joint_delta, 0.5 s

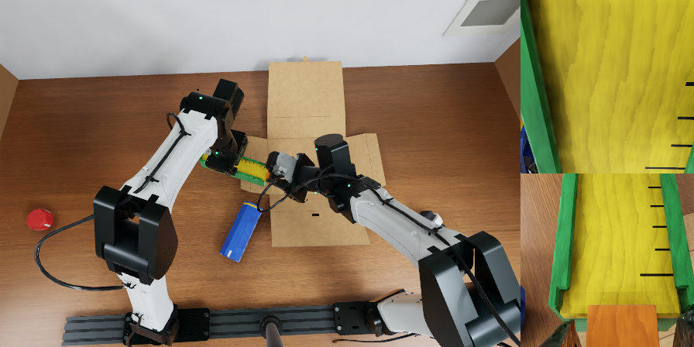R joints 20 92 45 3 -37 -34, 332 -19 115, 33 76 -56, 93 -37 6, 33. L joints -22 117 100 -70 8 -89, 370 77 110, -1 -15 -99, 92 -38 5, 47. Camera 68 20 797, 37 -1 -93, -4 -100 -1

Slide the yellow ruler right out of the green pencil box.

R502496498502495499483 L500503507498503500490
